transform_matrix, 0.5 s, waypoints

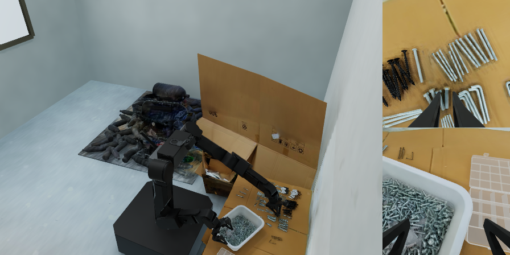R 442 -229 104, 77 1 -63, -1 -100 -3, 99. L 672 109 34, 46 -20 -87, -40 -92 0, 16. Camera 663 -1256 1546, -34 76 -56, 91 41 0
right matrix: 0.634 -0.006 0.773 0.442 -0.023 -1.000 0.012 -0.229 0.773 -0.026 -0.634 0.104; gripper: 0.099
left matrix: 0.794 -0.398 0.460 0.672 -0.346 -0.917 -0.197 0.109 0.501 -0.003 -0.866 0.034; gripper: 0.016

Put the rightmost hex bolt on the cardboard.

left matrix: 0.807 -0.403 0.431 0.659 -0.351 -0.915 -0.199 0.107 0.475 0.010 -0.880 0.014; gripper: 0.007
